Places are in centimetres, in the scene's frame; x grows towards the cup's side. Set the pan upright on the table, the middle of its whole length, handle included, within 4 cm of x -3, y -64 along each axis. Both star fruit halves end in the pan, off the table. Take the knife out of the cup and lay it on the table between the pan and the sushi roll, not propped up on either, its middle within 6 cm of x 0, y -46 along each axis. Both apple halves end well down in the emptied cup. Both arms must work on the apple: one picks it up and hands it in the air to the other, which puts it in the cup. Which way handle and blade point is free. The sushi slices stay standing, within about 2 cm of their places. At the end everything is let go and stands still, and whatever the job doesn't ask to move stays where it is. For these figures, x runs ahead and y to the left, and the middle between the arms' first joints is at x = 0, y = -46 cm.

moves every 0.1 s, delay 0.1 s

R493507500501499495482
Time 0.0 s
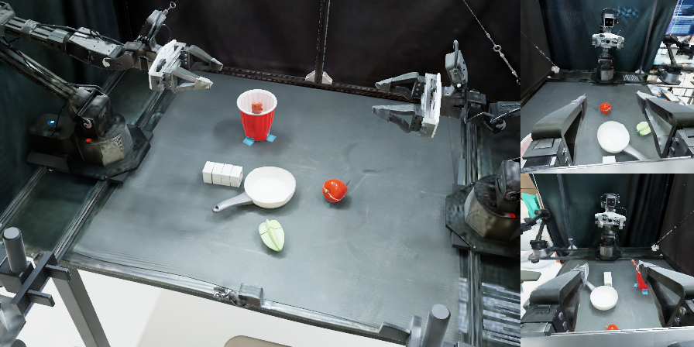C545 R554652460403495522522498598067 L478656483597501478478490403068

R486513500502499491482
R477520500502498486489
R471521499502497483500
R478513498501498488500
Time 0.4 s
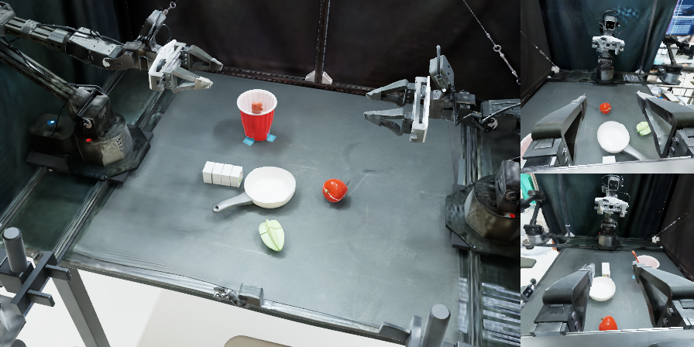C545 R548660461403511521520492598049 L478656483598501478478490403068

R477514497502497487500
R473515497503496486500
R477512497502497489500
R476513497502496488500
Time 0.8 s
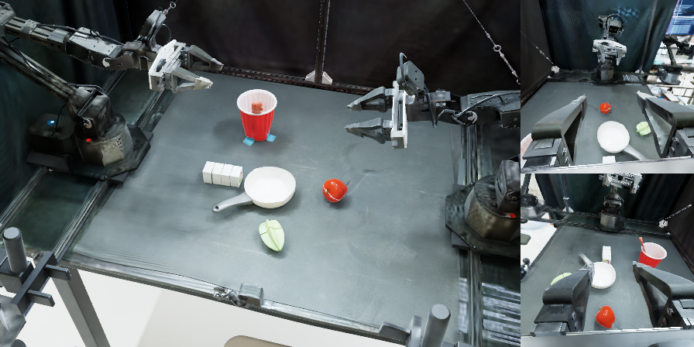C545 R540668461406528519515485598049 L478656483597501478478490403068

R472515497502496486500
R477511497501496489500
R476511496502495488500
R472514497503494486500
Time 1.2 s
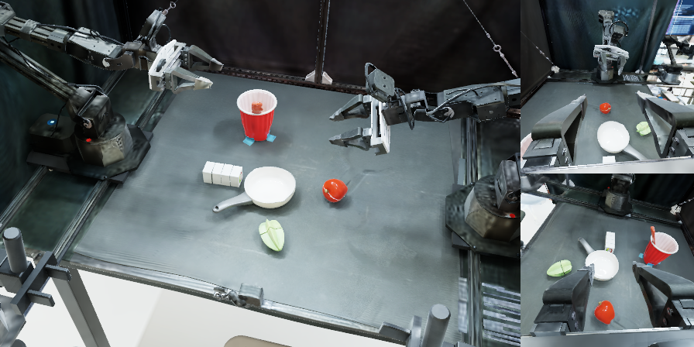C545 R533675461411543516508481598049 L478656483597501478478490403068

R477509497502495490500
R476511496500496489500
R472514496500495487500
R477510496501495490500
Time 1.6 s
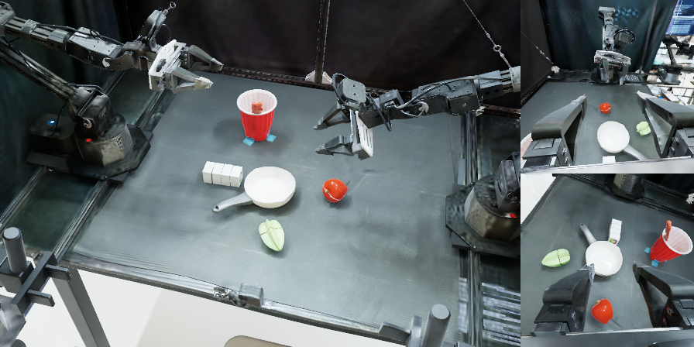C545 R525684461420559512499478597049 L478656483597501478478490403068

R476510497501495489500
R471513496501493487500
R476509496500494490500
R475509496500494490500
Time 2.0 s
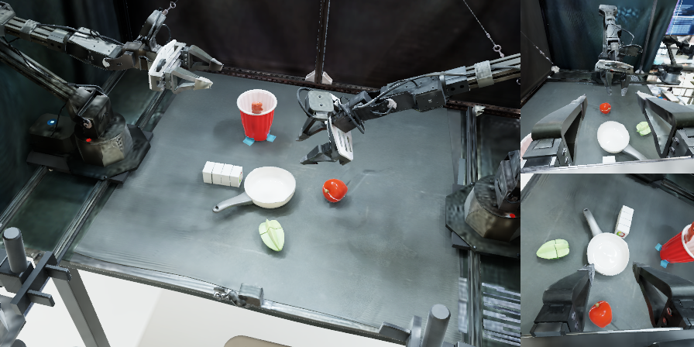C545 R518692461431572508488477597049 L478656483597501478478490403068

R471512496500493488500
R476506497500494491500
R476508496499493490500
R471510496499492488500
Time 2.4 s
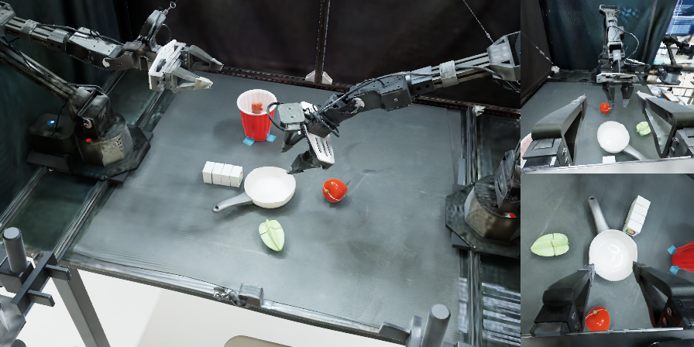C545 R511699460442582503477480595049 L478656483597501478478490403068

R476507497499494491500
R475506497498493491500
R472508497498491490500
R476504497498493492500
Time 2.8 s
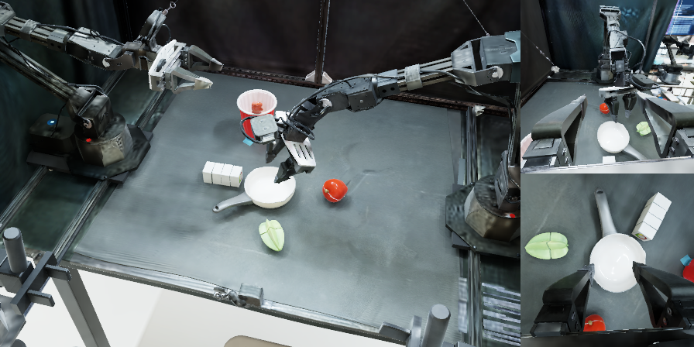C545 R503707460457590497465487593049 L478656483597501478478490403068

R478502497498494493500
R479499498498494494500
R479499498498493495500
R481496498499494496500
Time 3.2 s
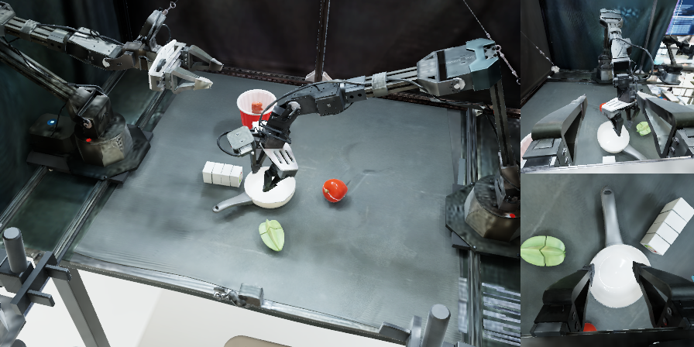C545 R497714459469595492456494590049 L478656483597501478478490403068

R486491499499497499500
R488489499499498500500
R488488499499497501500
R488489499499497500500
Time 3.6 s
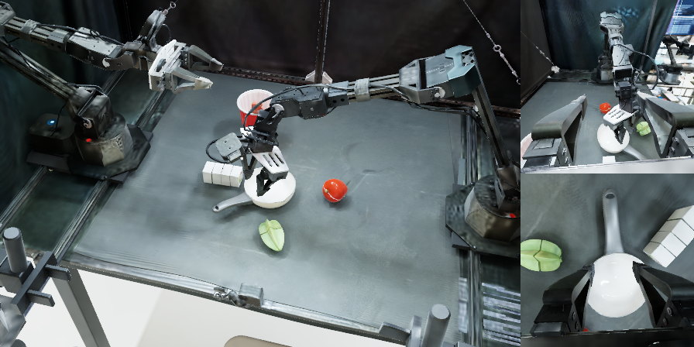C545 R494717459475596490453497588049 L478656483597501478478490403068

R488488500499497500500
R489487500499497500500
R488487499499497501500
R490486499
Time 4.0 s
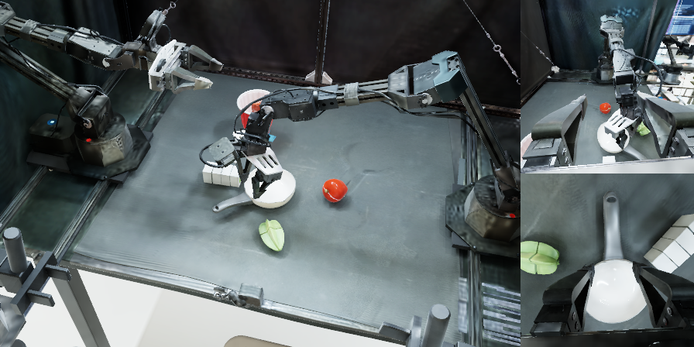C545 R492719459480597488449500586049 L478656483597501478478490403068

R491484500
R493482500500500503500
R494481500500500503500
R495481500500500504500
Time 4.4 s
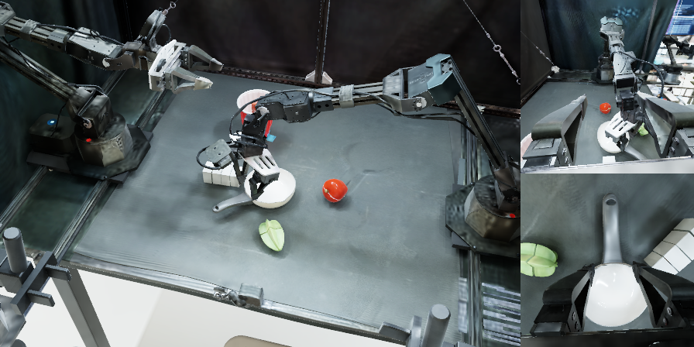C545 R492720459482597487449502586049 L478656483597501478478490403068

R494481500500500504500
R495482500500500504500
R496484500500500503500
R497488500
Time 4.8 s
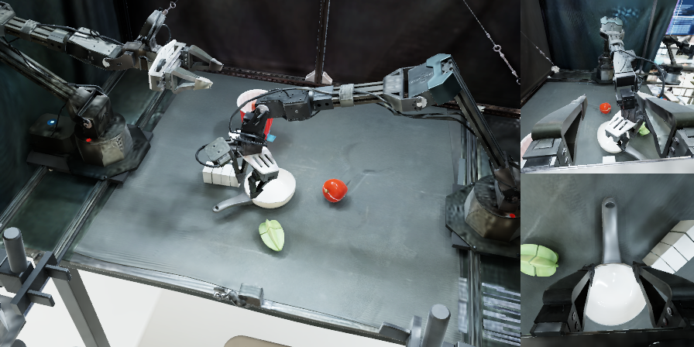C545 R491717459480597487449501586049 L478656483597501478478490403068

R499493500
R499496500
R499498500
hold
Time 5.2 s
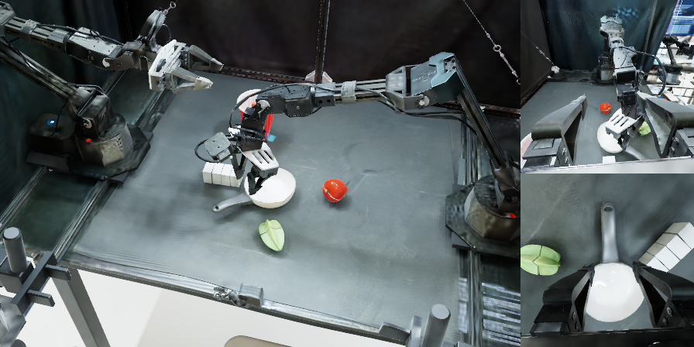C545 R490715459478597487449500586049 L478656483597501478478490403068

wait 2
R496508496
R494514493
R493519492
R494524491
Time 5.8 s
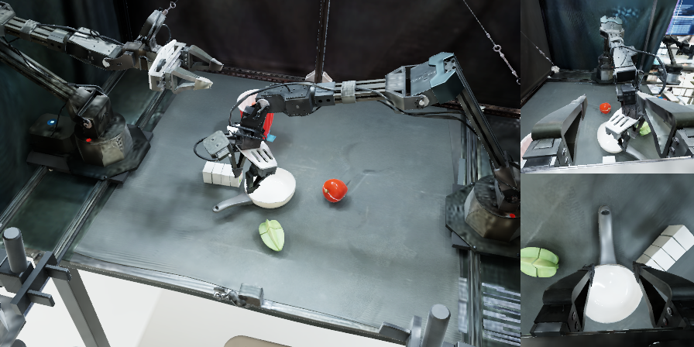C545 R489716459477596488449499586049 L478656483597501478478490403068

R496524492
R497522492
R499522493
R499521494
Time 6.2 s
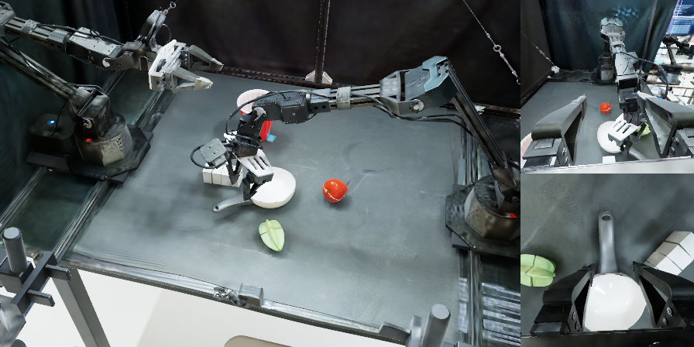C545 R487720458477596488448498586049 L478656483597501478478490403068

R499520493
R499520493
R499518494
R500515494
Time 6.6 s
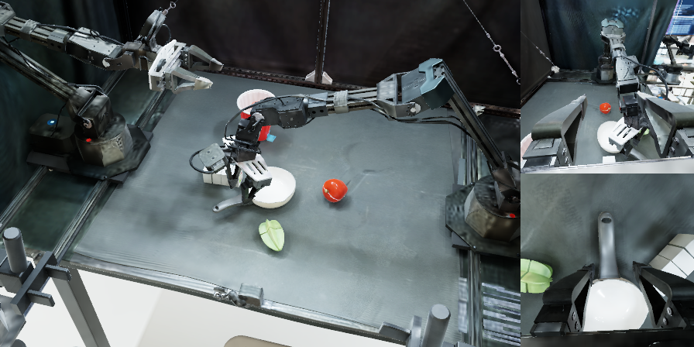C545 R486722457477596488448498586049 L478656483597501478478490403068

R501512494
R501512495
R502512495
R502512495
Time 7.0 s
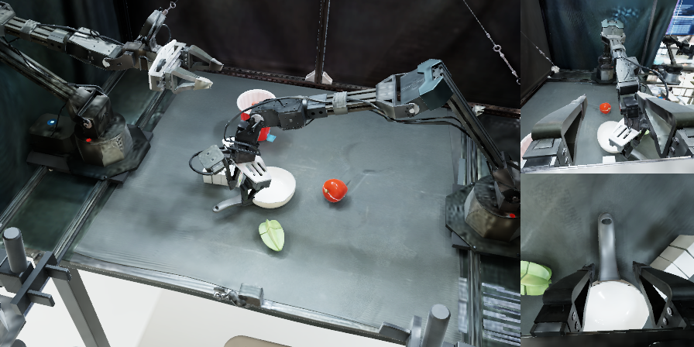C545 R486723457477596488449499586049 L478656483597501478478490403068

R501508496
R501506497
R501503499
hold
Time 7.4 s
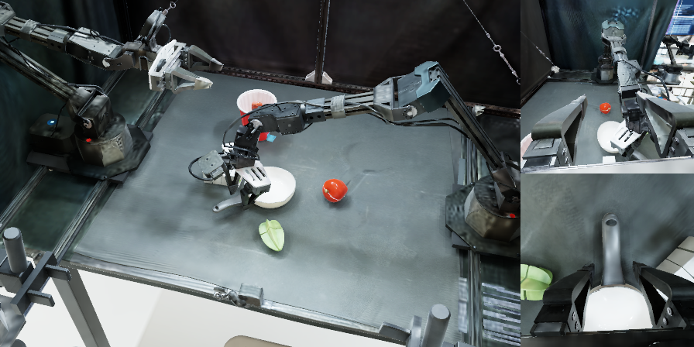C545 R486725456478597487448500586049 L478656483597501478478490403068

hold
hold
R500502500500500500460
R499504500500500500460
R500504500500500500464
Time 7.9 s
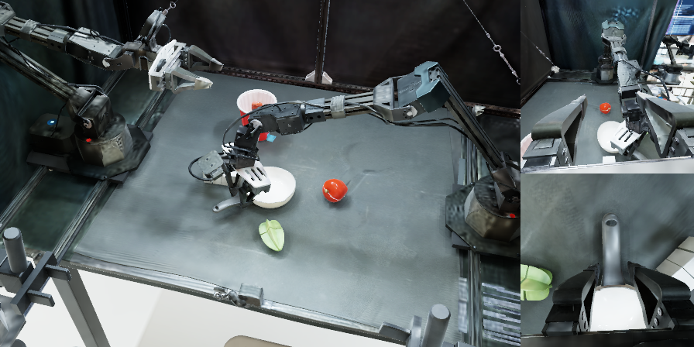C545 R486726456478597487449500586026 L478656483597501478478490403068

R500504500500500500475
R504492499500500500475
R509480498500500500475
R518461496
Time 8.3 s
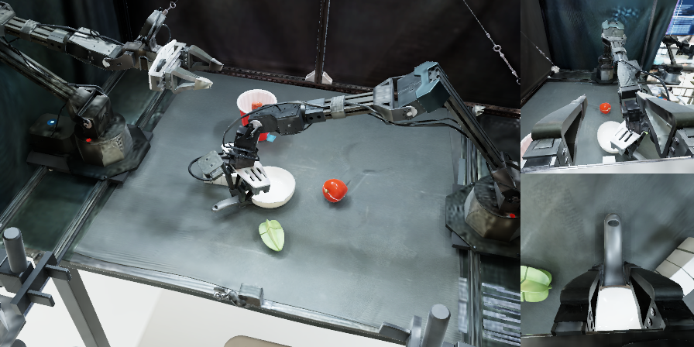C545 R487725456479597487449500586026 L478656483597501478478490403068

R524445495500501501490
R531450494501503501490
R537464493501504501490
R539476492501505500490
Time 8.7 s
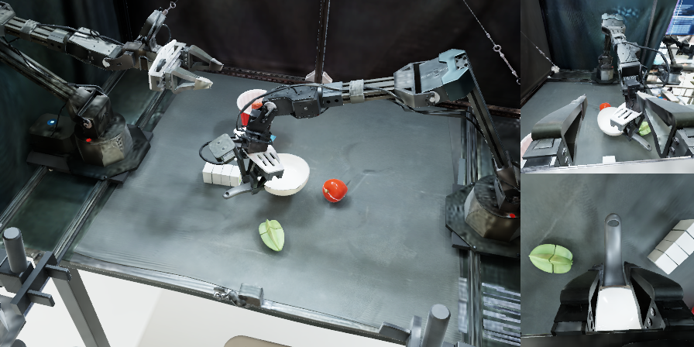C545 R497711454478597488452500588026 L478656483597501478478490403068

R540484492501505500490
R542489492501506500490
R543493492501506501490
R543495492500505501490
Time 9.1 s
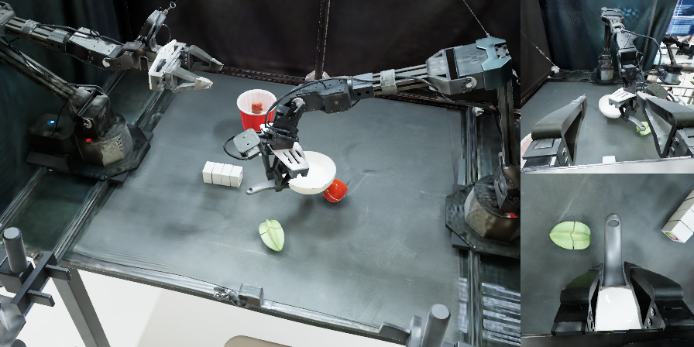C545 R510707451477597490459500591026 L478656483597501478478490403068

R543496492500505501490
R544496493500505500490
R544498492501505500490
R544498492501505500490
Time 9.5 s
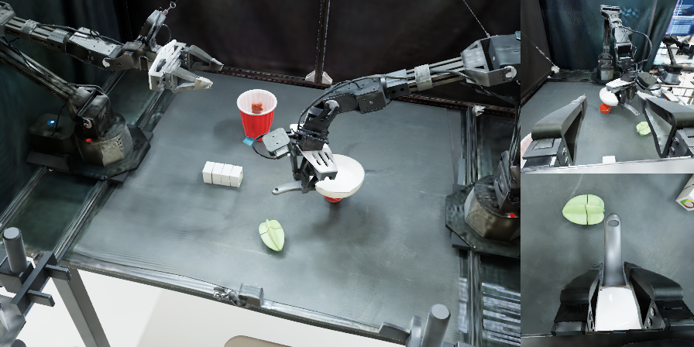C545 R524706449476597492466500594026 L478656483597501478478490403068

R544499491500505500490
R544506492500504500490
R543512493500504499490
R540515493500503499490
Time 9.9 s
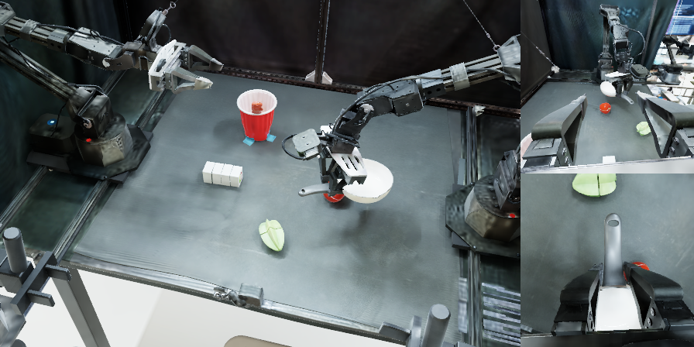C545 R538706446474596493472499596026 L478656483597501478478490403068

R528526495
R517534497
R511537498
R509534499
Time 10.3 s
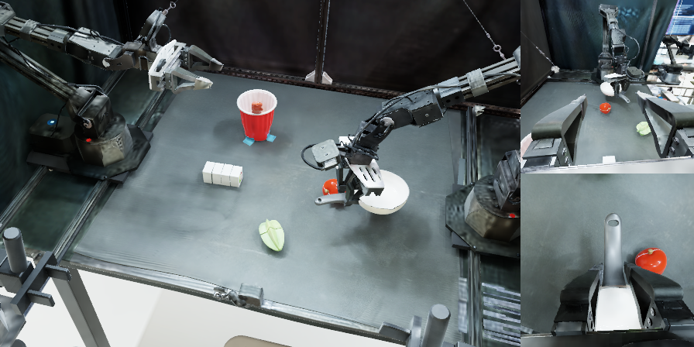C545 R545713445473596493474499597026 L478656483597501478478490403068

R508524499
R507521499
R506521499
R506521499
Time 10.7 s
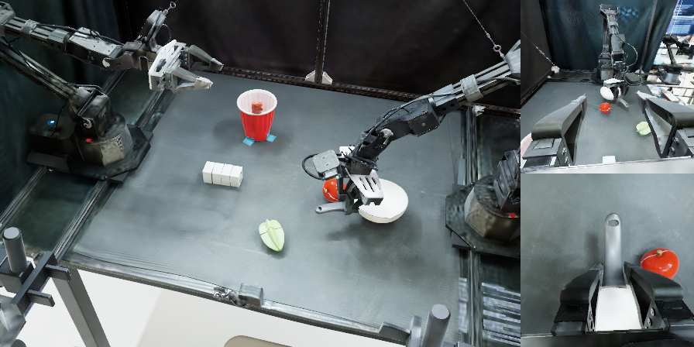C545 R545719445472596493474499597026 L478656483597501478478490403068

R507519499
R507518499500500497490
R506517499
R506517499500499497490
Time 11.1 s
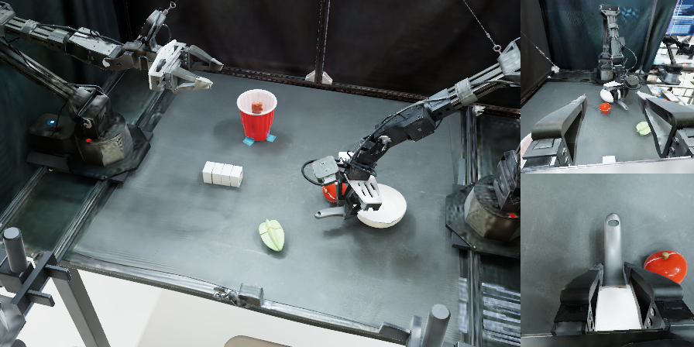C545 R545723445472596493474499597026 L478656483597501478478490403068

R507516500500499497490
R507513500500499497490
R508511500501499497490
R507509500501499497490
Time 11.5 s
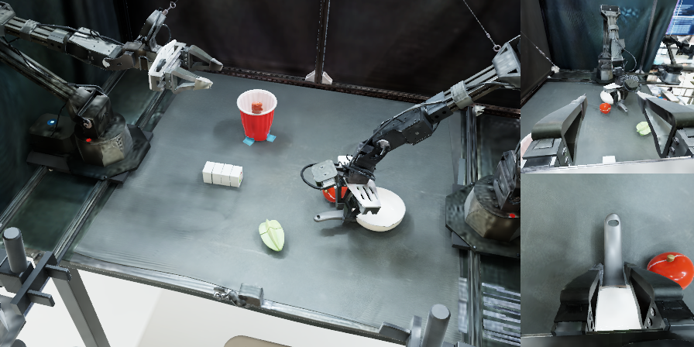C545 R545725445472596493475499597026 L478656483597501478478490403068

R507509499500499497490
R507509499500499497490
R507508499500499497490
R506507500
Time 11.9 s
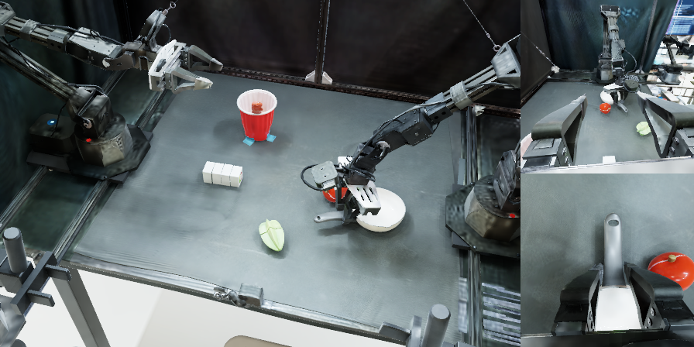C545 R545725445473596494474499597026 L478656483597501478478490403068

R505505500
R505505500
R504503500
R504503500
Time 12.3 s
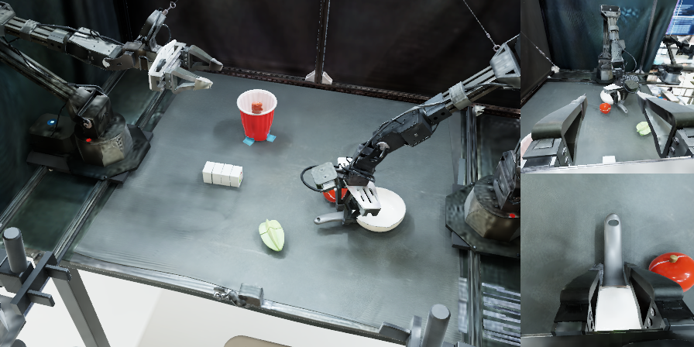C545 R545726445473596494474499597026 L478656483597501478478490403068

R504503500
R503502500
hold
hold
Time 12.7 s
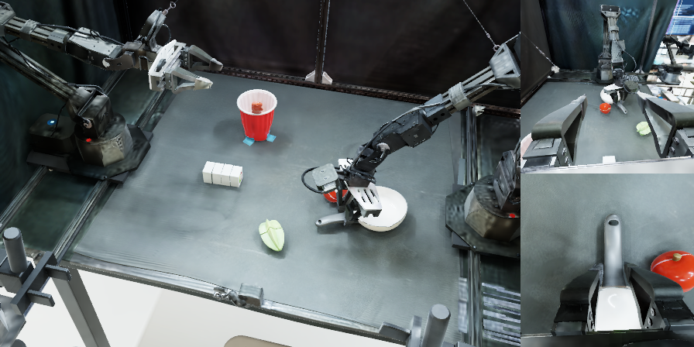C545 R546727445474596493474500596026 L478656483597501478478490403068

hold
hold
R499499500500500500527 L502502502497499504490
R499500500500500500527 L503505504495498508490
R498499500500500501522 L506506507491496513494
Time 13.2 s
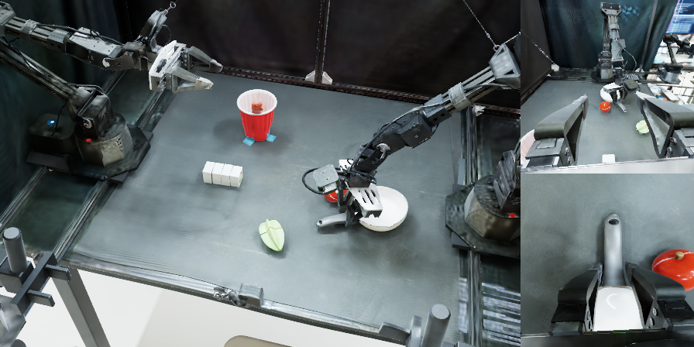C545 R547728445476597493473500596048 L477658483597505478479488403059

R496497501 L508504510489494516500
R496497501 L509505513488492517500
R497497501 L510504514487491518500
R499487501 L510505513487491518500
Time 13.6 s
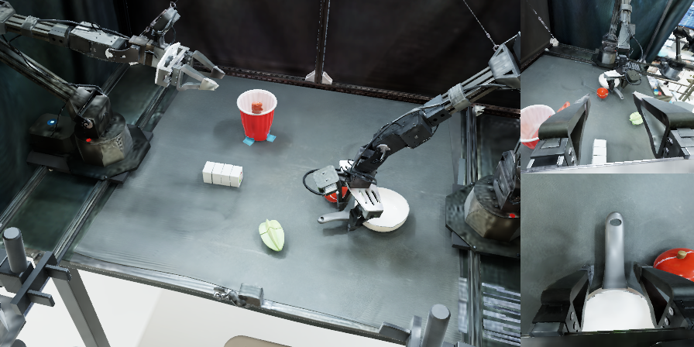C545 R547728445476597493473500596052 L480662486596523482489471405059

R500477501 L509505513487491517500
R498466500499503500500 L509504513487491516500
R494458500499507499500 L509503513487490516500
R493467500500506500500 L507500510491492510500
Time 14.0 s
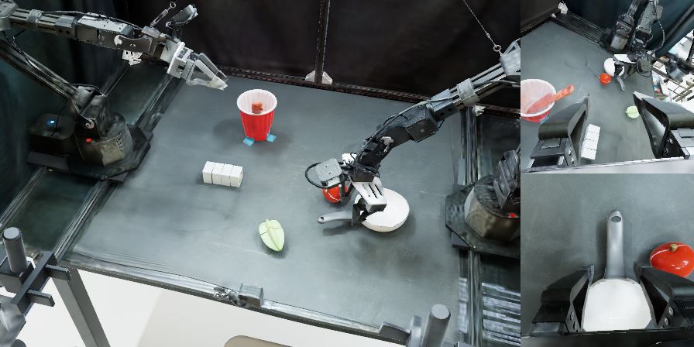C545 R548719445477597493476501597052 L482666489590541486507456411059

R488478498499509500500 L506500509491492510500
R482484495498513498500 L507501510490491512500
R478488493498516497500 L508503513488489514500
R477494493499516496500 L509504514487489515500
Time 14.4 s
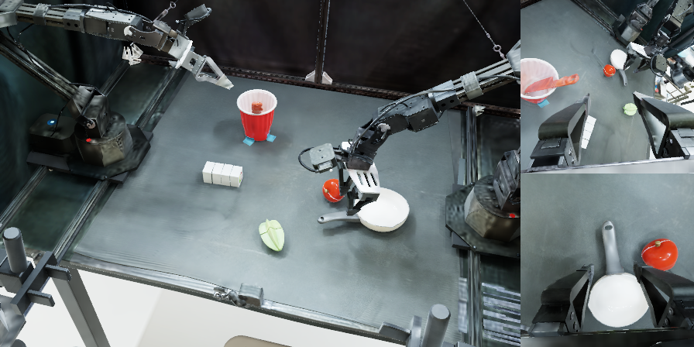C545 R544713444479598495492504600052 L484669491584553489523447418059

R477497492499516497500 L509503513487489515500
R476497492499516498500 L509503513487488515500
R476497492499517498500 L508502513486487514500
R477498493500517497500 L508501512487487514500
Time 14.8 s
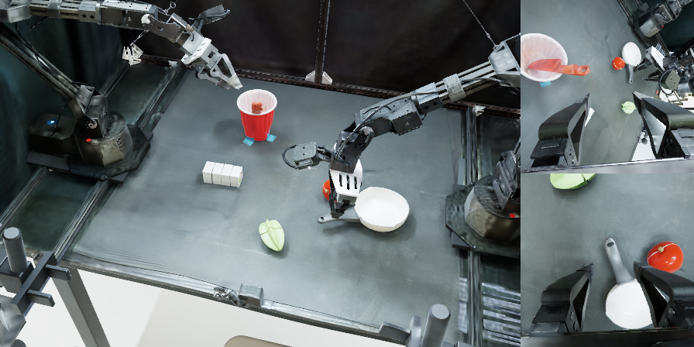C545 R537713441483598497514506599052 L486673494573568489544442431059

R477498493500517498500 L508502514487487514500
R478498493500516498500 L508502512487488514500
R478497493501517499500 L508502513487487513500
R477497493501517499500 L508501513487487513500
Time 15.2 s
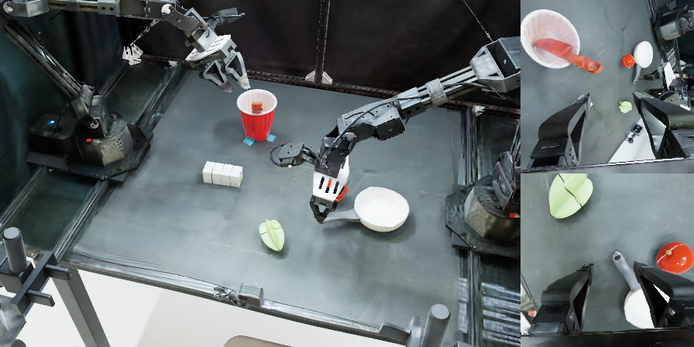C545 R531714439486599500536505593052 L488676498560579487563443448059

R477496492501517499500 L508501513487487513500
R477496493501517499500 L508501513487487513500
R477496493502517500500 L508501513487486514500
R478496493502517500500 L508501512488486514500
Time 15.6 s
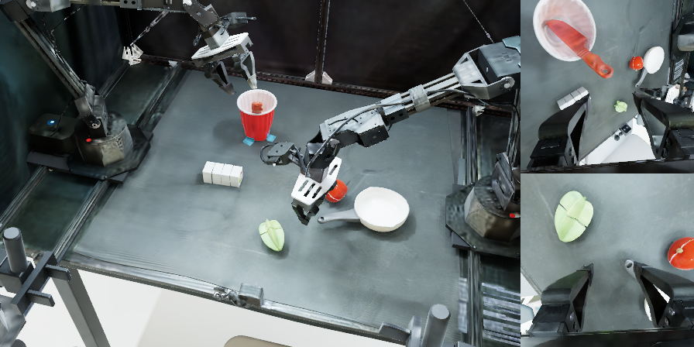C545 R525714437489599504556503583052 L490680501546587482580450467059

R478496493502516501500 L508501513488487514500
R478496494502517501500 L508500512488487513500
R478495494503517501500 L507501513487487513500
R479495494503517501500 L507501512487487513500
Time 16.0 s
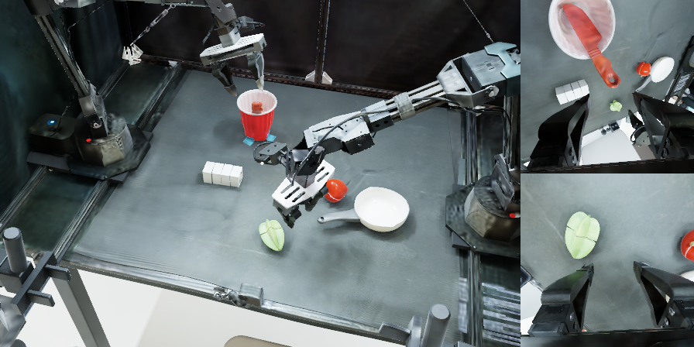C545 R519715435492599508573501569052 L493683503532591474592463486059

R479495493503517502500 L508501513488487514500
R480494494503516502500 L507499512489487513500
R485494496502510502500 L505496509492491508500
R486494496502508502500 L504495509493492507500
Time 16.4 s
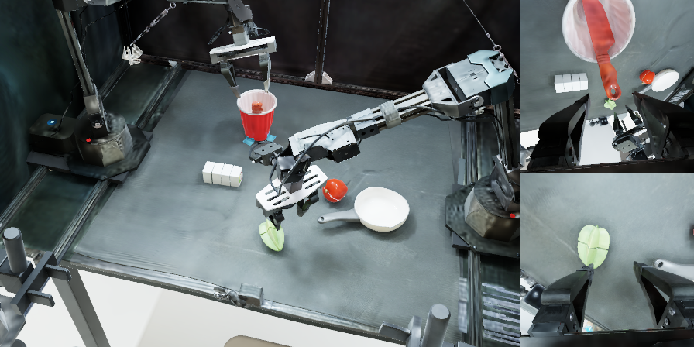C545 R514715433494599512584499554052 L495686506520592465598479502059

R487494497502509503500 L504495509494493507500
R487494496502509502500 L504495509494493507500
R489493497502507502500 L504494508495494505500
R489493497502507502500 L504494508494493506500
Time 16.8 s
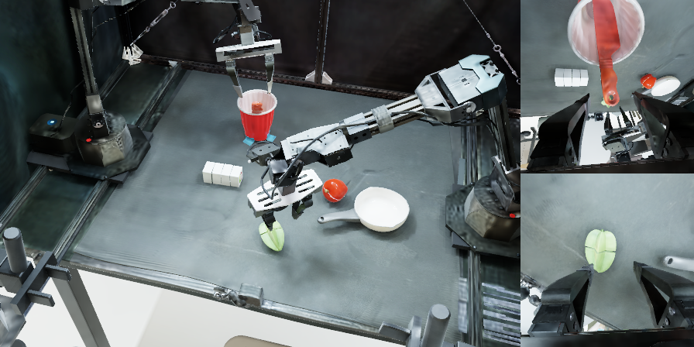C545 R511715432495599514589499545052 L496688508514591460599489509059

R488493496502508503500 L504495508494493506500
R488493497502507503500 L503494508495493506500
R492493498501504502500 L502493507497495503500
R494492498 L501490505499497500500
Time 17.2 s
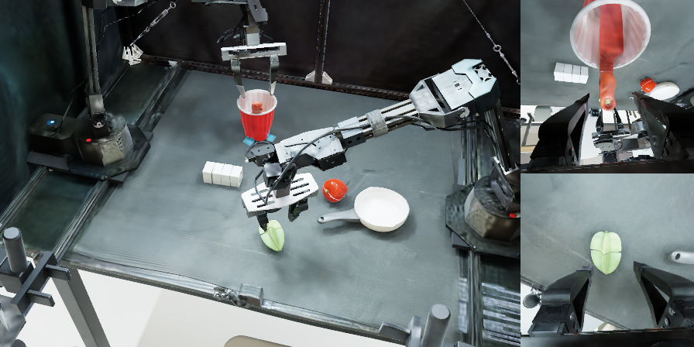C545 R509715431495599515593499537052 L497690509508589455599498515059

R495493499 L501489504
R495493499 L501489504
R496493499 L500490504
R497494499 L500490504
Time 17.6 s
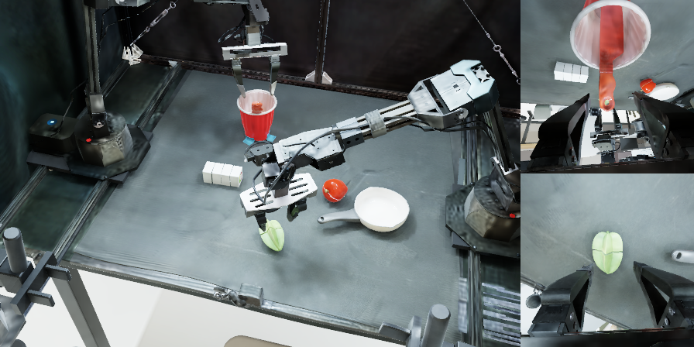C545 R508715431495599516593499537052 L497689509508589455599499515059

R498496500 L500491504
R498496499 L500492502
R499497500 L500494501
R500498500 L500497500
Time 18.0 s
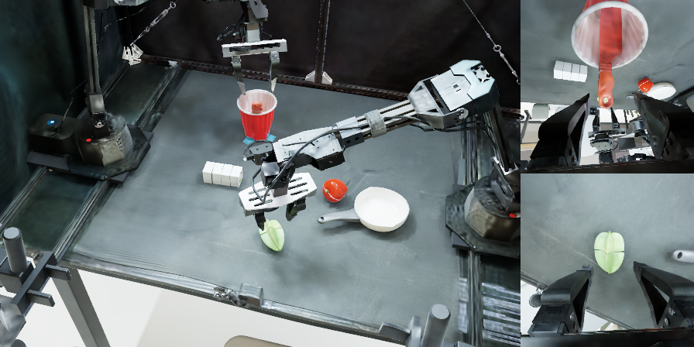C545 R507714431494599516593500537052 L497687510510589455599498517059

R500498500 L500498500
R500498500
hold
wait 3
R500499500500499501516
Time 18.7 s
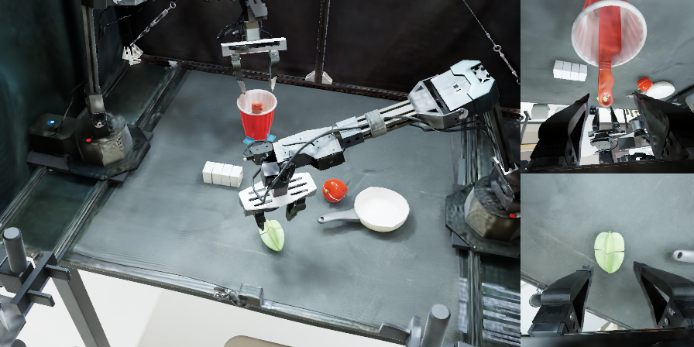C545 R507714431494599516593500537052 L497687510510589455599497517059

R500499500500499501516
R500499500501499500509
R502501500
R502501500
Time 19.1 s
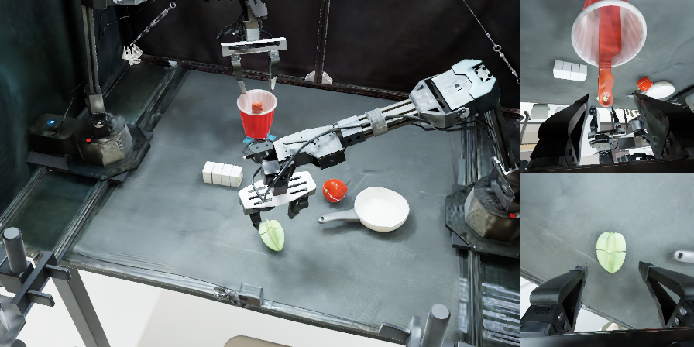C545 R507713431493598516593500537067 L497687510510589455599497517059

hold
R499512502
R499520503
R499523503
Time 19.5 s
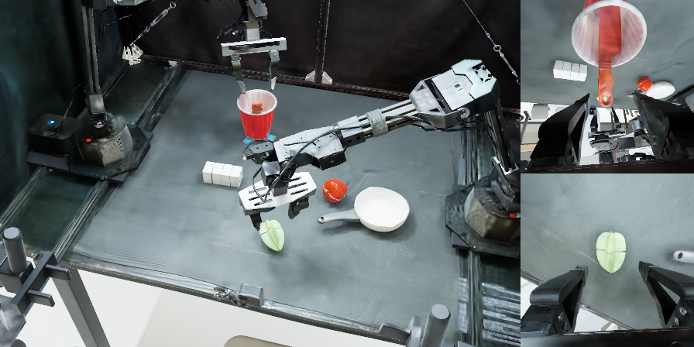C545 R506714431492598516593502538067 L497687510510589455599497517059

R501526504
R502525505
R501521504
R501519505
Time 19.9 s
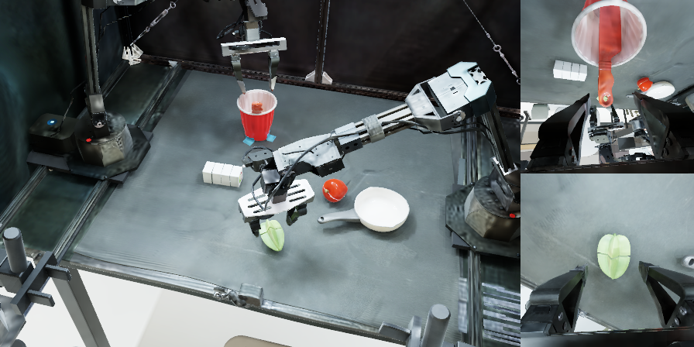C545 R506720431491598516592502539067 L497687510510589455599497517059

R501518505
R501517505
R502518506
R502516506
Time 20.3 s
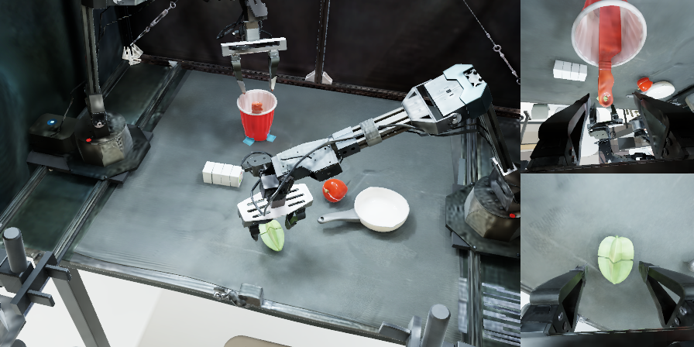C545 R506723431491598516592502539067 L497687510510589455599497517059

R502513506
R502511505
R503510505
R503509505
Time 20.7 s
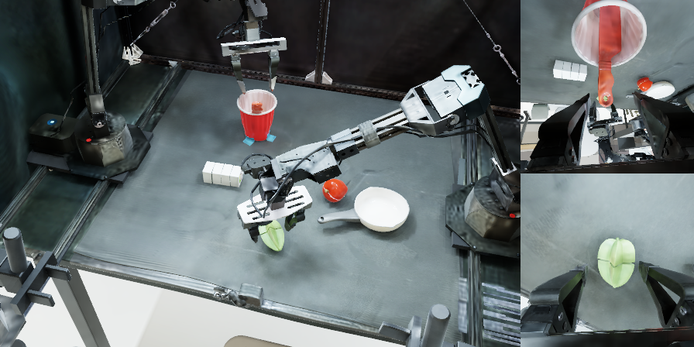C545 R505724431491598516592502539067 L497687510510589455599497517059

R502508505
R502508505
R502506504
R501504502
R501502500
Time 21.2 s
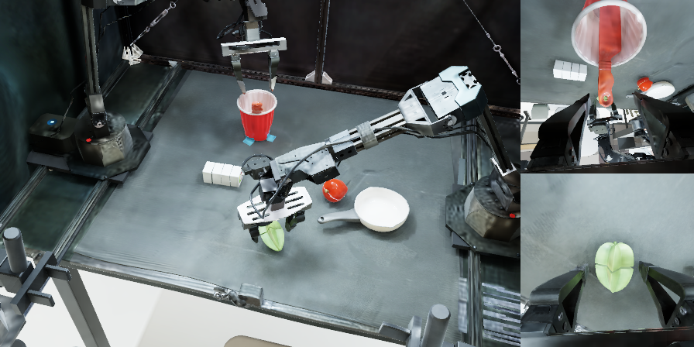C545 R506726432493598516593500538067 L497687510510589455599497517059

hold
hold
hold
R501501499500500500460
R501501499500500500460
